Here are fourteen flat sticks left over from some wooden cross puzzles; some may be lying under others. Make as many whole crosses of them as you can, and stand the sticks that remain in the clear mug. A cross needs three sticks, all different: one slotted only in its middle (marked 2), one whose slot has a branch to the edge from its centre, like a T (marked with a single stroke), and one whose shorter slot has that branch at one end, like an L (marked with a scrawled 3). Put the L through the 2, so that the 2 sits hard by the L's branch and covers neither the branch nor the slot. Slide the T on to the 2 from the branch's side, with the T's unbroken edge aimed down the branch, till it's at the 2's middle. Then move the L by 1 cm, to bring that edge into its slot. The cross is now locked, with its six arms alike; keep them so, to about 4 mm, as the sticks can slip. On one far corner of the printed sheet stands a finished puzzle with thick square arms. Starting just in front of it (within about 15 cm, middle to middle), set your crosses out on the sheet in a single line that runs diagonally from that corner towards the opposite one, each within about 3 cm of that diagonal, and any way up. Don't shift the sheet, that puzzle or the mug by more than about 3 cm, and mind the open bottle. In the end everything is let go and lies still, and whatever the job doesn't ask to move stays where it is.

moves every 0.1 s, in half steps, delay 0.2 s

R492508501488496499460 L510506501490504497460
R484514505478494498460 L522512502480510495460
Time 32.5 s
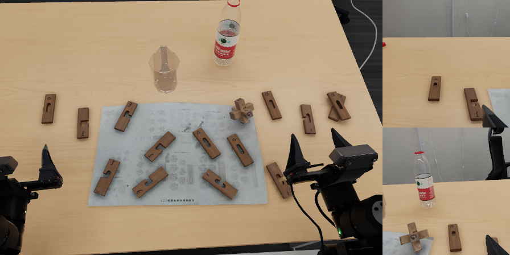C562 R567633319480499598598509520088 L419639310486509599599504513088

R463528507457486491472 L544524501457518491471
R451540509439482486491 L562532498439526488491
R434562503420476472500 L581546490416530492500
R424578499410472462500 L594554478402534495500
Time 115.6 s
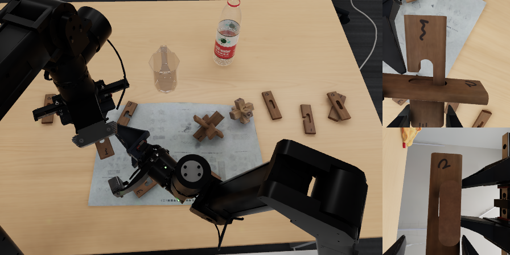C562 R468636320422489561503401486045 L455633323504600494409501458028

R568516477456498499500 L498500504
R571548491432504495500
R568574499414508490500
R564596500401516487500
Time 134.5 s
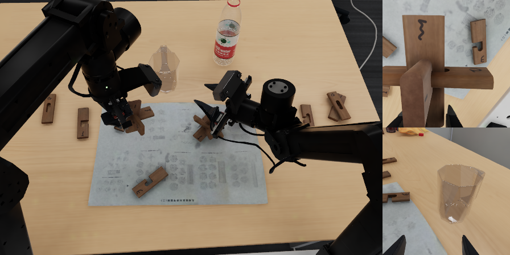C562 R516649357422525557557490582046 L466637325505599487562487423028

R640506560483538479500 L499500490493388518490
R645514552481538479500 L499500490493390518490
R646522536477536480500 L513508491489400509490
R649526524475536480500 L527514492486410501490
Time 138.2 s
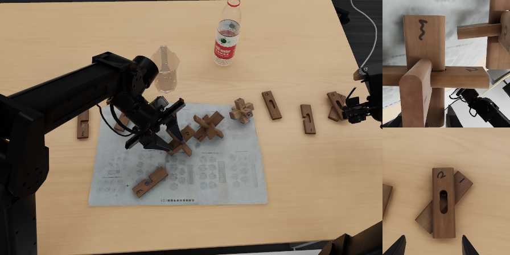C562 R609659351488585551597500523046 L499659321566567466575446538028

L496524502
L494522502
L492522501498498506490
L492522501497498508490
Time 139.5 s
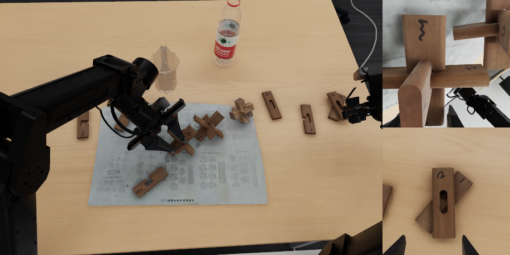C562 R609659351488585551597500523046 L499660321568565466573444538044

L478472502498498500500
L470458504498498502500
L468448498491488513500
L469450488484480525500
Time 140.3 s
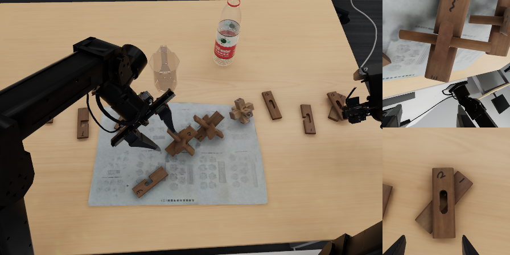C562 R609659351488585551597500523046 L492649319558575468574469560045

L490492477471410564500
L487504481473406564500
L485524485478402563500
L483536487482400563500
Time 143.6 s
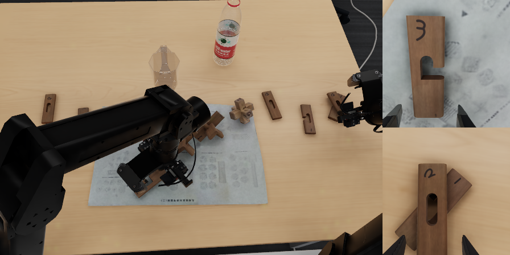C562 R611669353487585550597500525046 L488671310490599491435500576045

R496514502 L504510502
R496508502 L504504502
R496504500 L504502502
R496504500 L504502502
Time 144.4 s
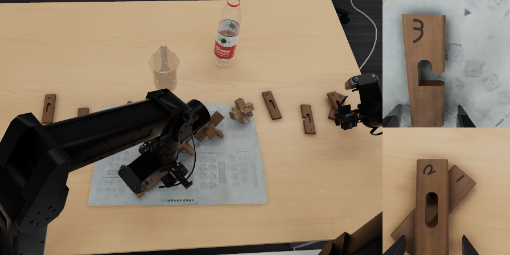C562 R611672353487585550597500525046 L488673310490599491435500576045

hold
hold
R500500500500500500460 L502500500500500500460
R500500500500500500460 L502500500500500500460
R500500500500500500468 L500500498500500500468
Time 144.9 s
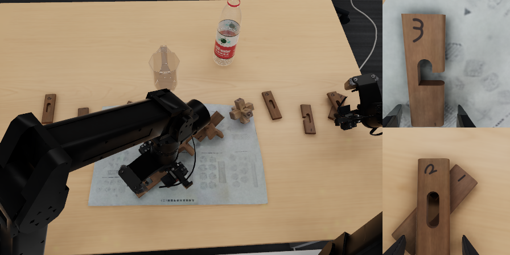C562 R611672353486585550597501525032 L488673311490599492435500576032

R500500500500500500472 L498500496500500500472
R500500500500500500472 L498500498500500500472
R500500500500500500472 L500500498500500500472
L500500498
L498500498
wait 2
R500492500 L500492498
R500482500 L500482498
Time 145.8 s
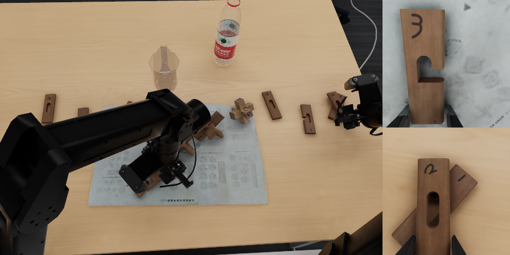C562 R611672353486585550597501525028 L489673311490599492435500576028

R494462506502500502490 L498464500498506500490
R489442513 L496446502498512500490
R466428530509502509490 L489436509496532496490
R445426540513504517490 L485434515495548492490
R416426550518504529490 L476442522493572489490
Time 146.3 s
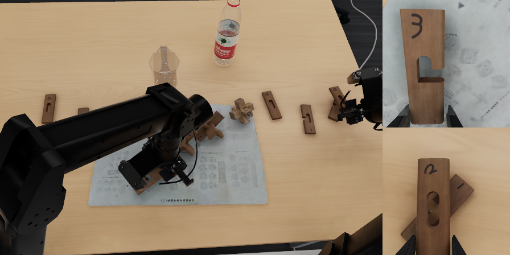C562 R609664356485584552597501526028 L489667312490599492441501581028

R402426557522506536490 L474448524493590485490
R388426558521504540490 L472454526495602486490
R386422556519502541490 L470454528497606484490
R383418544517498543490 L468454528497608484490
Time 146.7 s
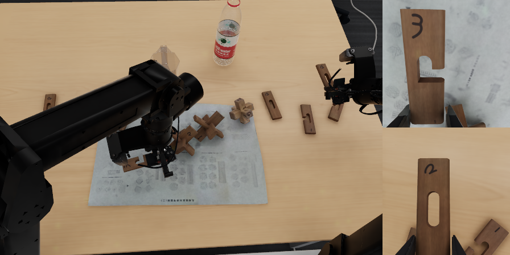C562 R591653365470573561595517526028 L485658317495600492487508599028

R381414536515496545490 L468454526499608484490
R380412524511494545490 L466454524503608486490
R379412516507492545490 L466452522505610486490
R375418503503488546490 L464452524505610486490
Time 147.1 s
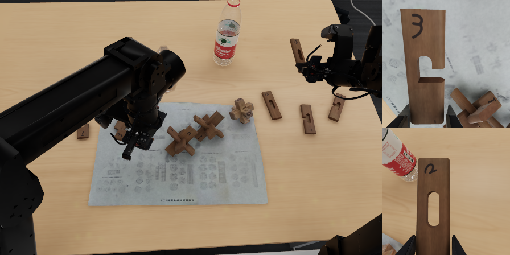C562 R571642371453560565588537530028 L481652321500600492543507590028

R374424497499486548490 L462454523507608486490
R371434485489482547490 L461454519509608487490
R369444475483480547490 L461452519511608487490
R368454463477476546490 L461452517513610489490
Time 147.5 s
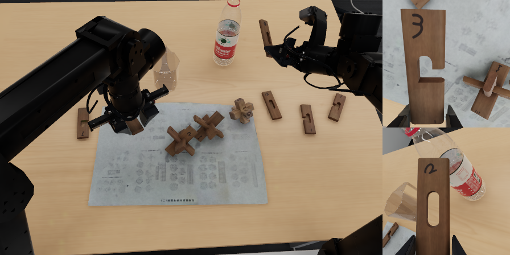C562 R544628370430542557568563537028 L473645326505600494593498538028

R371464455471474544490 L461454517515610491490
R374472443465470540490 L459454515517610491490
R378472435461468537490 L459452515519608491490
R383472426460466533490 L457452513519608493490
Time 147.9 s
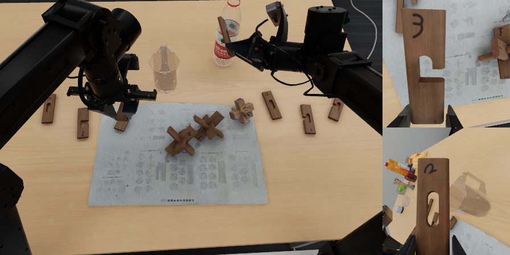C562 R522622363414530540545582535028 L467639329508600496598491481028

R387472420458466529490 L459454511521608493490
R397476421462468523490 L463458507518598495490
R405480425467472518490 L470460506518588495490
R422486444475480512490 L478468502514564497490
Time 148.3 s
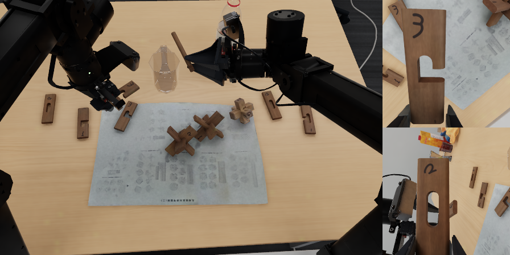C562 R497618346402518509519597517028 L457631333512599500560493420028

R433490457483488507490 L486476499512546497490
R453492479492496503490 L494484498506524496490
R468492492 L498488498504512496490
R486494505 L500490498
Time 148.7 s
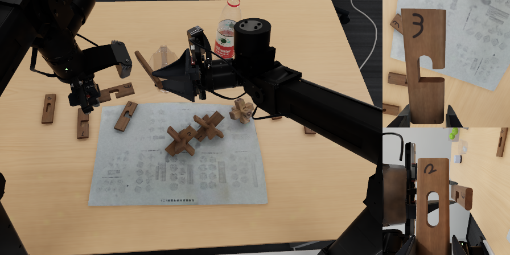C562 R485617337401513497513599506028 L454628334513599502534498406028

R493490508 L500490500
R497490508 L500490500
R498490506 L500490500
R498492506 L500492498
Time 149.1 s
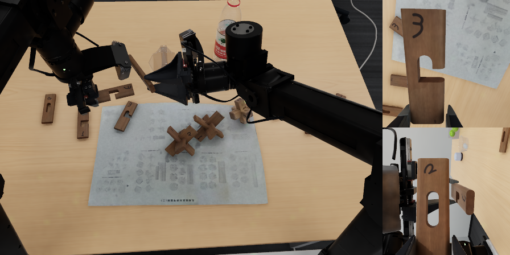C562 R482617336401513496513599505028 L454628334514599503531498405028

R498492506 L500494498
R498492504
R498494502
hold
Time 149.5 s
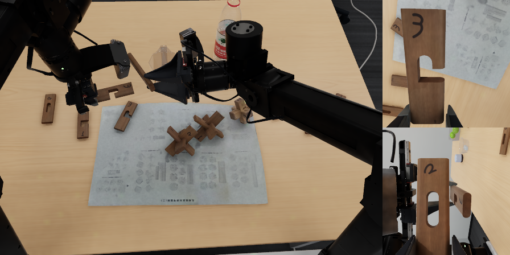C562 R482617336401513497513599505028 L454627333515599503531499405028

hold
hold
R496516500
R494532498
R492544495500498502490
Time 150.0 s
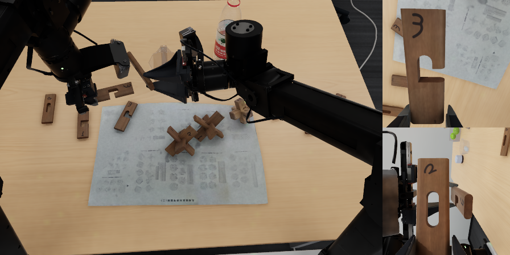C562 R482616336401512498512599506028 L454627333515599503531499405028

R492544495
R494532498
R494520496
R494516496
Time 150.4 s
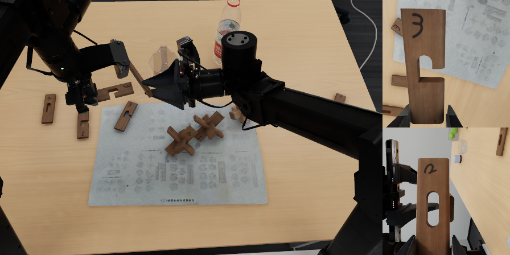C562 R480623336401512497511599506028 L454627333515599503531499405028

R490514493
R486512493
R490510495
R496510496
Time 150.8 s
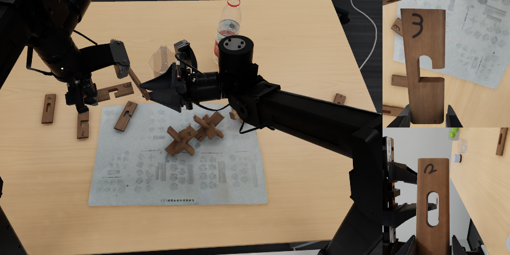C562 R479624335401511497511599507028 L454627333515599503531499405028

R500512494
R501514490
R501514488
R499510490
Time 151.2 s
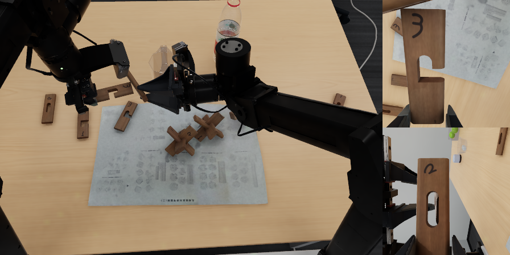C562 R478625335401511498511599507028 L454627333514599503531498405028

R499504492
R500502496
hold
R502502496
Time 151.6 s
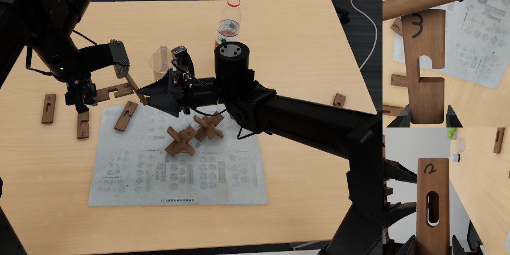C562 R478626334401512497512599506028 L454627333515599503531498405028

R502502496
hold
hold
R500500498498502504490
R498500496495506510490
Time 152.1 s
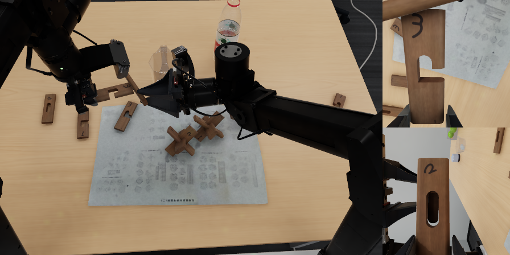C562 R478626334401512498511599506028 L454627333515599503530498405028

R496498496493512512490
R492498495493518514490
R490498495493520514490
R490498495493520514490
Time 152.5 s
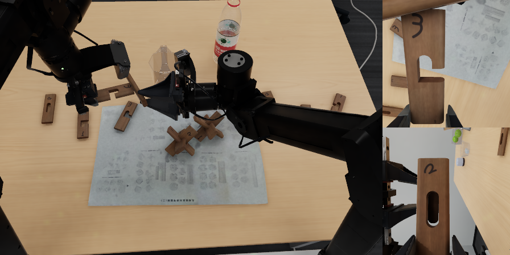C562 R478626333400506503507600504028 L454627333515599503530498405028

R492498495493520514490
R492498495493522514490
R488498497493514512490
R484498497495504510490
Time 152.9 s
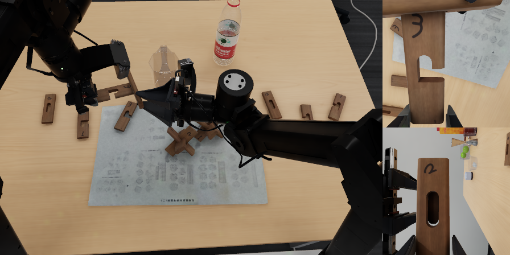C562 R476626332402498518498600499028 L454627333515599503530498405028

R484498497497500508490
R482498495
R480498495
R480500493
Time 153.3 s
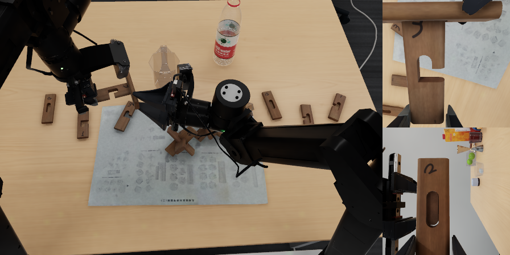C562 R474626332402495521494600497028 L454627333514599503530499405028

R479500490
R477498488 L506500498
R477498486 L510500499
R475498484502494502490 L512498499
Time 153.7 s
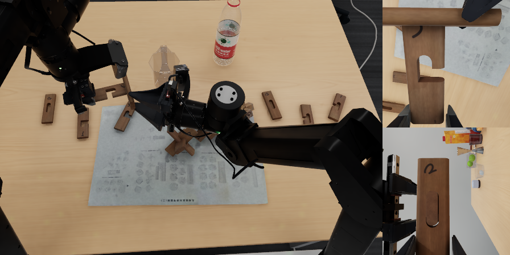C562 R472627332403495523494600497028 L452627334512599504532500405028

R477496482502494502490 L514498497
R481496483500494502490 L514498497
R494500496 L494502500
L486502499500498506490
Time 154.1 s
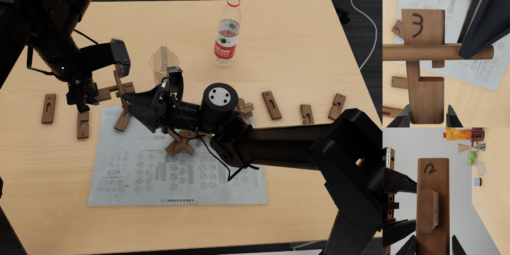C562 R469626330402494520493600497028 L456627333517598503530498405028

L486502499500498506490
L488502499500498506490
L490502499
L492502499
L492502499
L494502500
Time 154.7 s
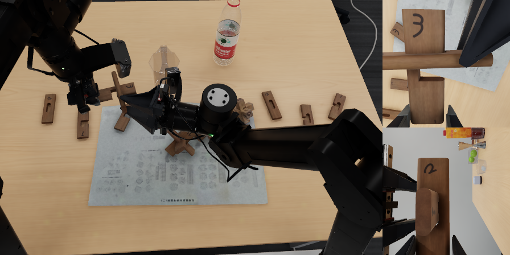C562 R469626330402494520493600497028 L455627333516599503530498405028

L494500502
L496500502
L496500502
L496500502
L496500502
R498502502502498504490 L496500502
R494504500499496508490 L496500502
R492506497499494510490
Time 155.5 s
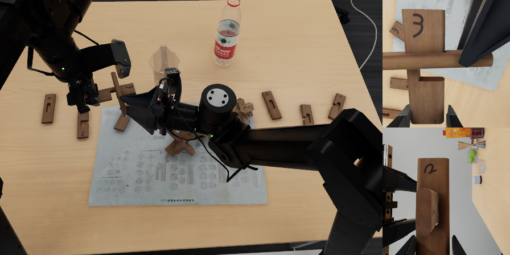C562 R468627330402494520493600497028 L455627333516599503530498405028

R492508495497492508490
R490506493498494504490 L504500498
R487504489 L506500498
R485504489 L508500497
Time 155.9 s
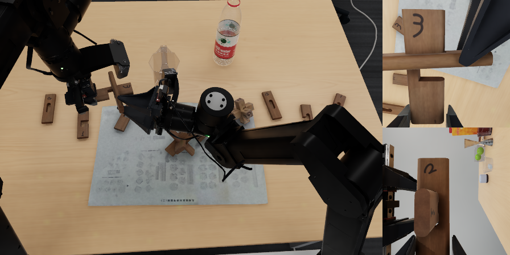C562 R467627330402488518487599497028 L453627334513599504531500405028

R481504487 L510500499
R483504487 L510498499
R483502487500498498490 L510500499
R483502487500500496490 L508500499
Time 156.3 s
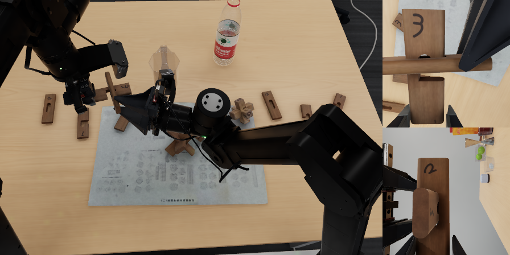C562 R465627330402488518487599496028 L453627334513599504531500405028

R485502489 L508500499
R491502489 L506498498
R495502492 L506498500
R495502492 L504498498
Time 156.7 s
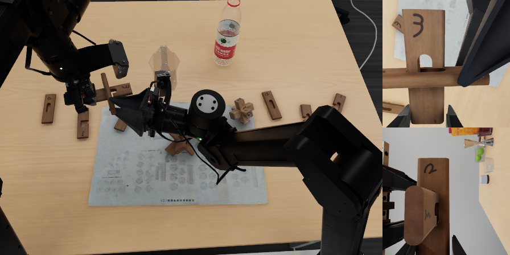C562 R463627329403489519488599496028 L453627334513599504531499405028

R495502492 L504498498
R495502492 L504500498
R497504492 L504500498
R497504492
R496502494
R498502494
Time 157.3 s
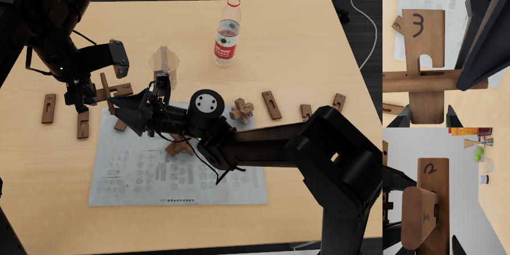C562 R463627329402489519488599497028 L453627333514599503531499405028

R498502494
R498502496
R498502496
R498502496
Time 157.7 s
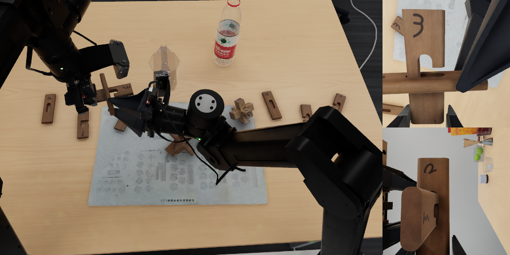C562 R463627329402489519488599496028 L454627333514599503531499405028

R498502496
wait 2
R500502498500498500518
R500502498500498500518
R510502497500500500516
R523502514500508502500 L484502499499498508490
R547498521502512500500 L484502499499498508490
R564496525504514498500 L488502499498498506490
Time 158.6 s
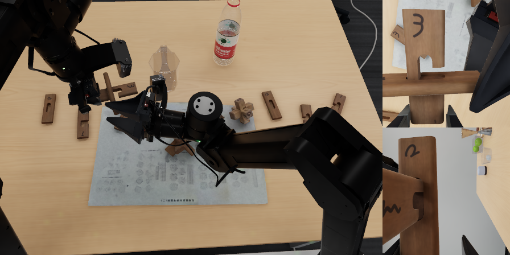C562 R463628325401490514490599495046 L456627334517598504530498405028

R588496538509524491500 L492500499
R603496549513532483500 L494502500
R614502564518540471500 L498506500
R617512576521548463500 L500504500
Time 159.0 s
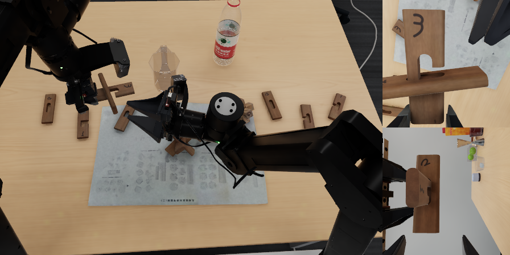C562 R475629328402495521494600498046 L454626333515599504531499405028

R619532582517548453500
R619544582516546447500
R621556581510542443500
R621560579508538440500
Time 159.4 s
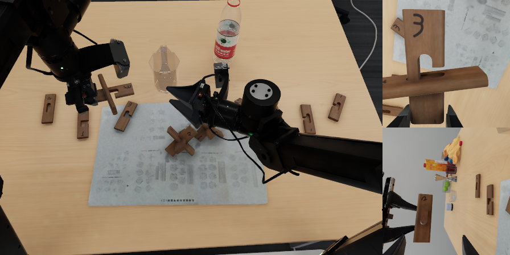C562 R497632341413516546523597509046 L454627333515599503531498405028

R626558569504532438500
R632554555502528436500
R640550536496522436500
R645548522493518433500
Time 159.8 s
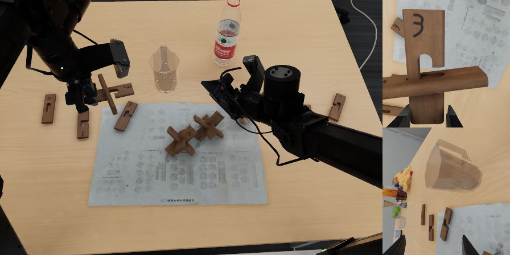C562 R519644352434544561557582503046 L454627333515599503531498405028

R646544502488514435500
R647540488484510435500
R646534476478504436500
R645532468472500438500
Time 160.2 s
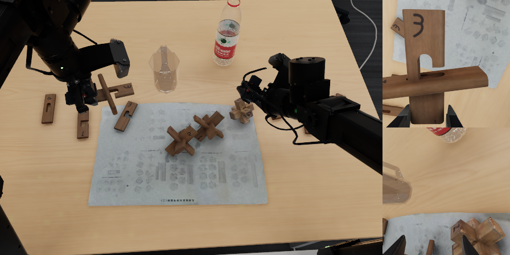C562 R544652353459569560584554494046 L454627333515599503531498405028

R643534464462494441500
R643538462454488443500
R631540465449486452500
R617538466447484460500
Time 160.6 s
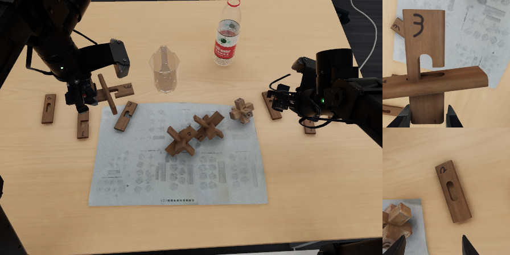C562 R565656348481587545596526491046 L454627333515599503531498405028

R586526472458486471500
R564516474469490480500
R539506483485496489500
R525502492493500491500
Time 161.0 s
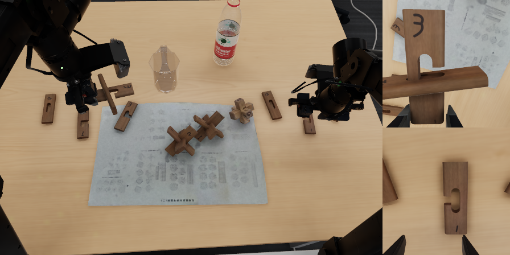C562 R582662344497598518600504497046 L454627333515599503531498405028

R518500495496502494500
R516500497498504494500
R516500497498504494500
R516500497498504494500
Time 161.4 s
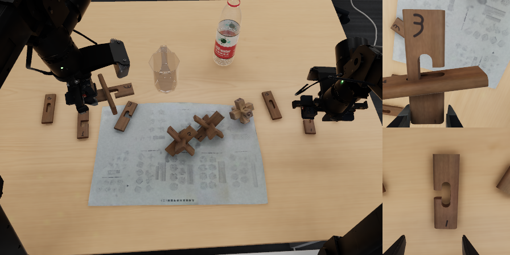C562 R584662343498599514600502499046 L454627333515599503531498405028

R512500497498504496500
R508500499
R504500498
hold
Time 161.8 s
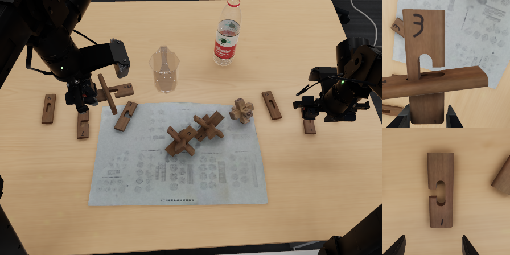C562 R585662342500599513600500499046 L454627333515599503531498405028

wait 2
R502520496
R504536494
R502532498
R502528502
